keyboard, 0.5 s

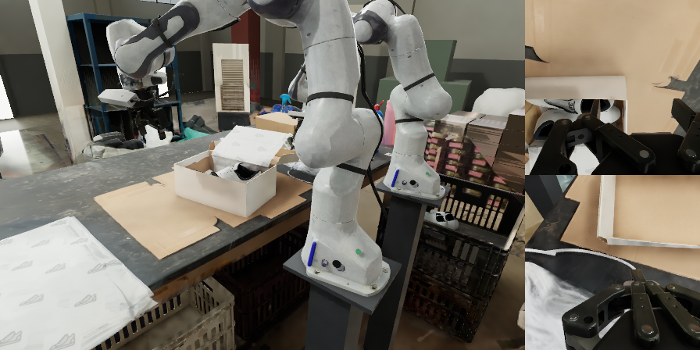R 150 461 1307, -32 72 -62, -89 1 46, 0. L -357 288 989, 10 98 15, -85 1 52, 88. Camera 540, 0 39 92, 100 -1 0

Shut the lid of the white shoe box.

R> x1 L> x1
